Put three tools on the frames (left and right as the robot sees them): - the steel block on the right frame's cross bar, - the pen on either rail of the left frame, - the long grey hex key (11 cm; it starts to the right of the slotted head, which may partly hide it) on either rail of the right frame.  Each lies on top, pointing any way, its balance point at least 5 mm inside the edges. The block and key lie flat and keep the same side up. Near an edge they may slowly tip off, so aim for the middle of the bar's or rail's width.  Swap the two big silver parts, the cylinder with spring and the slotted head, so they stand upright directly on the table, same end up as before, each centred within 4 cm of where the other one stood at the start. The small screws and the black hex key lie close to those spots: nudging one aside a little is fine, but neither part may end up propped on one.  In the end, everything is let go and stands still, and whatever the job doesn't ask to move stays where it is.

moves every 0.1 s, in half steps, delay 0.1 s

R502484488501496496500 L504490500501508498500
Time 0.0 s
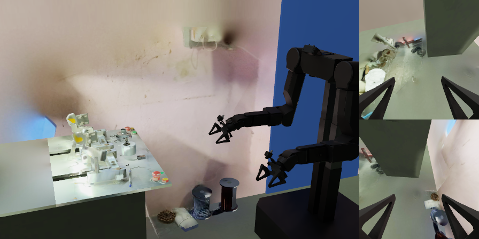C520 R547723779418553479467486593099e655699824 L594723648425554461464517592099e706698684

R506470472503492492500 L508482501501514496500
R503442456500486496500 L516464491500518494500
R500424442500482496500 L521454491500522494500
R498426446501484498500 L519456488499520497500
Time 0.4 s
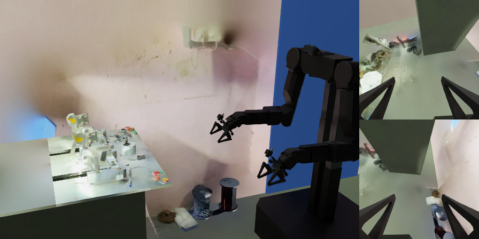C520 R549718774425561475460488591099e653699824 L595719650423559474479515597099e708696678

R500428449499484497500 L522460487500520496500
R507434447500484494500 L524464492501522492500
R502430448501484496500 L523460489498520493500
R501424445500484496500 L520456486498520495500
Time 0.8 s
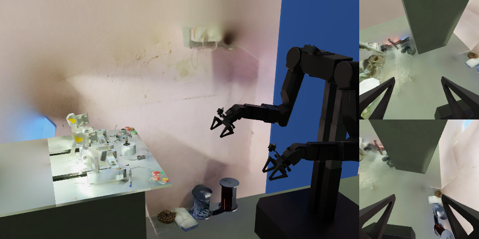C520 R550707766431566469452490587099e646698821 L599712649423563487495514599099e712691668

R505426444502484494500 L518456492500522494500
R505430446501484496500 L516456487498520495500
R507430441500482494500 L513450483495520496500
R509432440501482492500 L515450488498522495500
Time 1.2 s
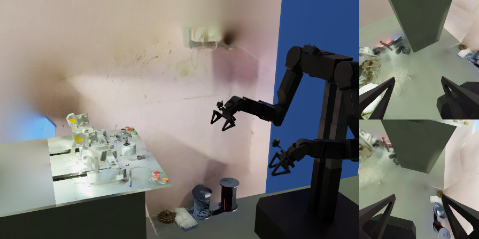C520 R551696758440572465444493582099e637696817 L603706649426567501513512598099e715685659

R505428440500484496500 L513454488498522495500
R506430443500484496500 L513456488496522494500
R511432442503484492500 L514458490496522492500
R509434446502484494500 L516464491497520490500
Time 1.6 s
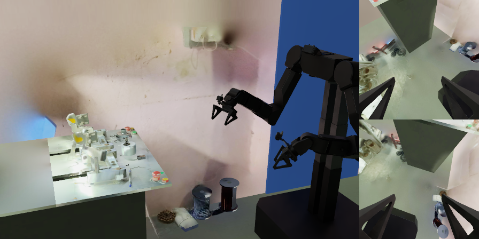C520 R552685749449577462436496577099e626690812 L606697648430570514530511595099e715678650

R509424435500482494500e403438514 L517460494498526489500
R511424436504482489500e348374578 L521456495498532489500
R499434463516482497500 L523452483494532487500
R488450485518488504500 L526456482493530485500
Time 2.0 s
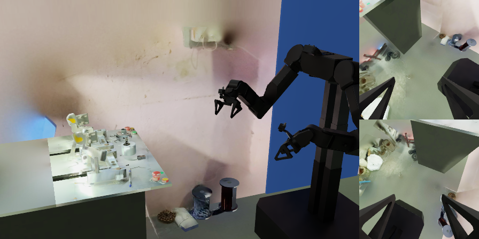C520 R555671737459579455429503570099e610679814 L610688650438574527549509587099e714669642

R510486474504492495500 L525458486493530485500
R510512489507494498500e474462518 L523456489495532485500
R500512500e478464526 L524458486493530485500
R495506509508500503500 L521462484493526485500e484402451
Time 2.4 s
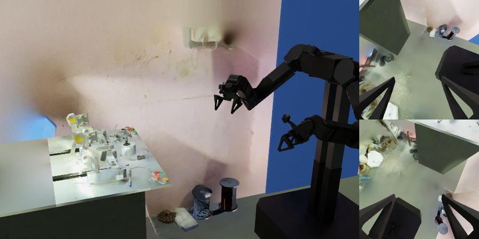C520 R556667733463581455426503567099e599667819 L616678649453580538570507571099e711654632

R497496501 L515478488495518490500e490416462
R503502499e481468516 L517484483493514489500
R503502499e477458521 L514486492497512490500
R495500509507498505500 L508486495496512492500
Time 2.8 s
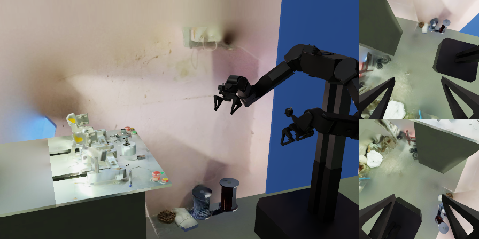C520 R555668733463582456426502567099e596662822 L619672648466584542581504559099e709639625

L508486495498510495500e493446485
R508504496e484468513 L509490488496506494500e497444484
R508502496e481460516 L516492480492504493500
R500496506507496505500 L509494493498506495500
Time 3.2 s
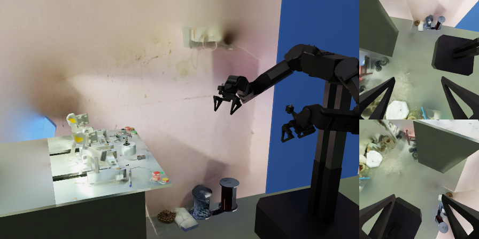C520 R555668733463582456426503568099e594658824 L621668648470585543584503554099e707632623

L507494498498508493500
R505504498e488472510 L504492495500504496500e492462493
R504502500e488472510 L501496492e498468493
R497496508505498504500 L508504484495498496500
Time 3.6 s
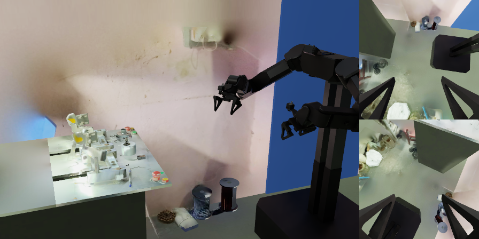C520 R555668733463582456426503567099e592654826 L621666649473585545587501549099e706628622

L503506492
L503506497
L503506497
L501506496
L501506496
L501506496
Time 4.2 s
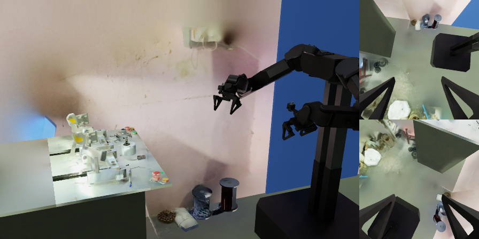C520 R555667734463582456426502567099e591652826 L622666648474586544587501549099e706627622

L501506498
L501506496
L501504498
L501504498
L501504498
L501504498
L501504498
L501504498
L501504498
L501504498
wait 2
B505501499
B510502497
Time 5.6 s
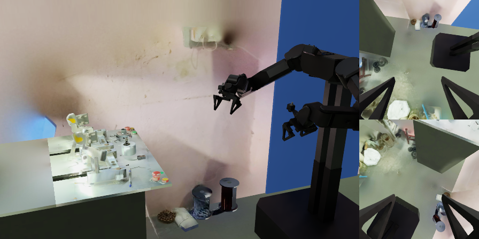C520 R555667734462582457425501567099e590651826 L622667648474586544587501549099e705627621

B515503496
B518504495
B520504494
B520505494
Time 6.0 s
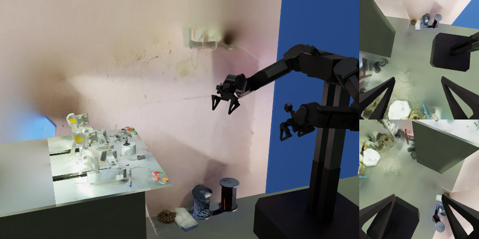C520 R551667734462582457426501567099e588651826 L618667647475586544587501549099e701627620

B520505495
B520505495
B519505495
B519505495
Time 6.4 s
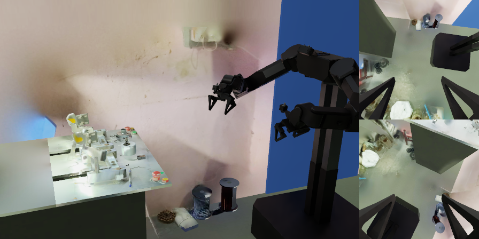C520 R547667733462582457427501568099e585651825 L613667646475586544588501548099e696627618

B519505494
B519505494
B520505494
B520505494
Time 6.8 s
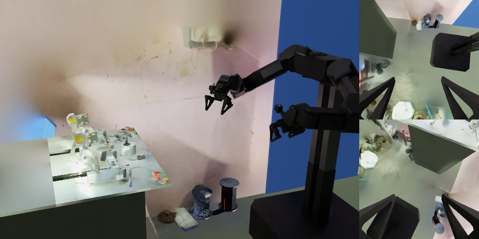C520 R542667733461582458428501569099e581651824 L607667644476586545588501547099e690627615

B520505495
B520505495
B520505495
B519505495
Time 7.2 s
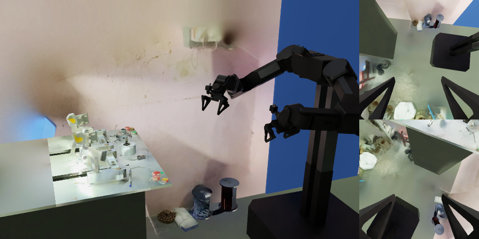C520 R537667732461582458428501570099e578651823 L601667643476586545589501546099e684627613

B519505494
B519505494
B519505494
B520504494
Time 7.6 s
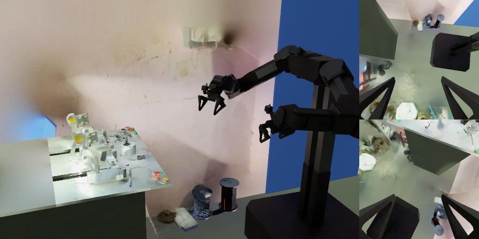C520 R534667732460582459429501570099e574651822 L596667642477586545589501545099e679627611

B520505495
B520505495
B520505495
B520505495
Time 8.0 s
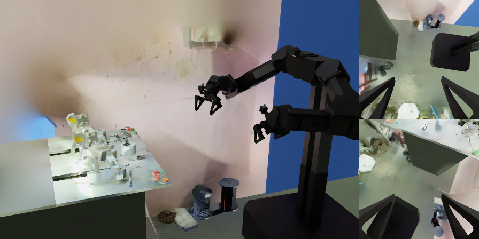C520 R529667731460582459430501571099e571651821 L590667641477586545590501544099e673627609

B519505494
B519505494
B519505494
B519505494
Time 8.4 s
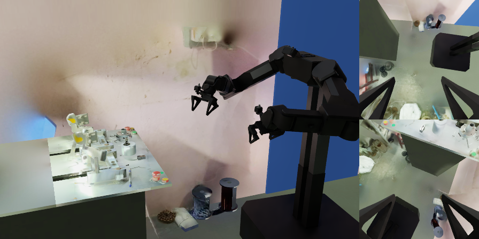C520 R524667731459582460431501572099e567651820 L585667639478586546590501543099e667627607

B520505495
B520505495
B520505495
B520505495
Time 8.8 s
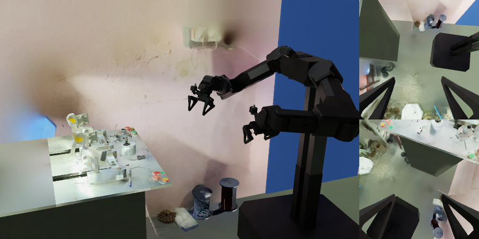C520 R520667730459582460431501573099e564651819 L579667638478586546591501542099e661627605

B519505494
B519505494
B519505494
B520505494
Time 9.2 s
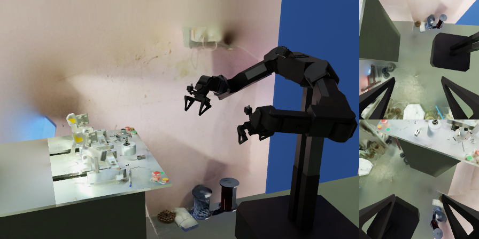C520 R515667730458582460432501574099e560651819 L574667637479586546591501541099e655627603

B520505495
B520505495
B520505495
B519505494
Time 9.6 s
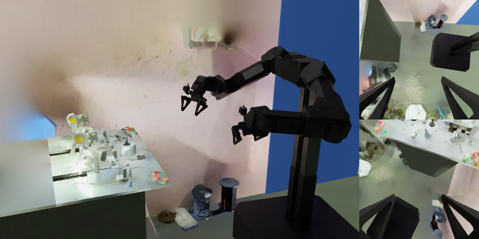C520 R510667730458582461433501574099e556651818 L567667636479586546592501540099e648627601

B519505494
B519505494
B519505494
B520505495
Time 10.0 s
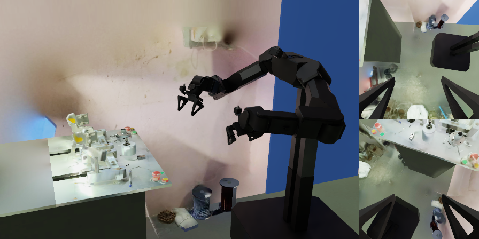C520 R505667730457582461434501575099e552651817 L561667636480586547592501538099e642627599

B520505495
B520505495
B520505495
B519505494
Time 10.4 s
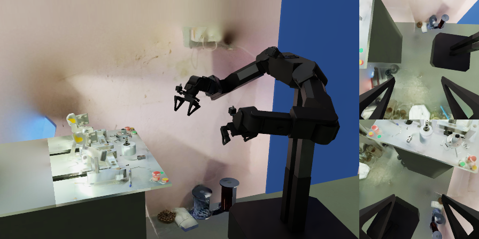C520 R501667729457582462435501576099e549651816 L557667635480586547593501538099e636627598

B519505494
B519505494
B519505494
B520505495
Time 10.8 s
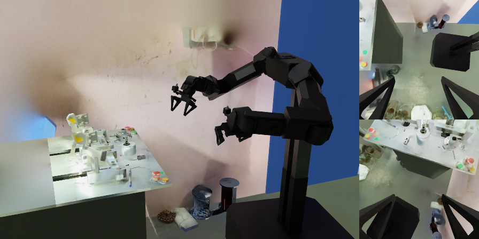C520 R496667729457582462436501577099e545651816 L550667634481586547593501536099e629627596

B520505495
B520505495
B520505495
B519505494
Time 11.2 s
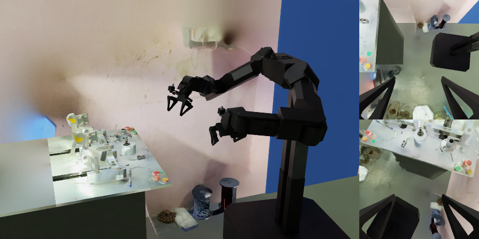C520 R492667729456582463436501577099e542651815 L545667634481586547593501536099e624627595

B519505494
B519505494
B519505494
B519505495
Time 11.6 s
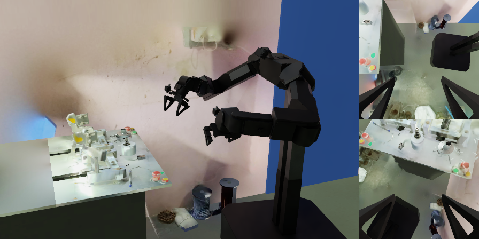C520 R487667729456582463437501578099e538651815 L539667633482586547594501534099e618627593

B519505495
B520505495
B520505494
B520505494
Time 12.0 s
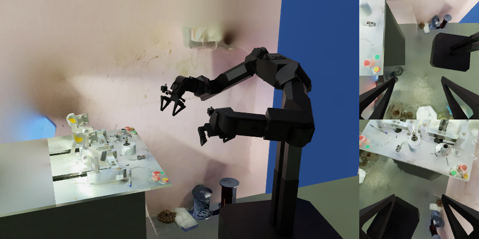C520 R483667729455582464438501579099e535651814 L534667632482586548594501533099e612627592

B520505494
B519505495
B519505495
B519505495
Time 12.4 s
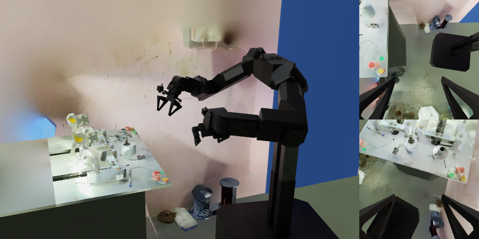C520 R478667730455582464439501579099e531651814 L528667632483586548595501532099e605627591

B519505494
B519505494
B519505494
B519505494
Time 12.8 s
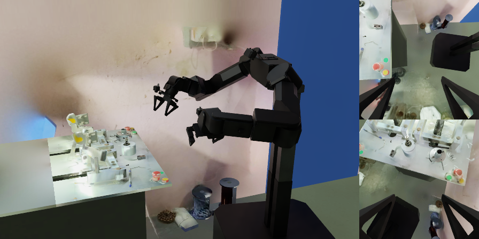C520 R473667730455582465440501580099e527651813 L522667632484586548595501531099e599627589

B520505495
B520505495
B520505495
B520504495
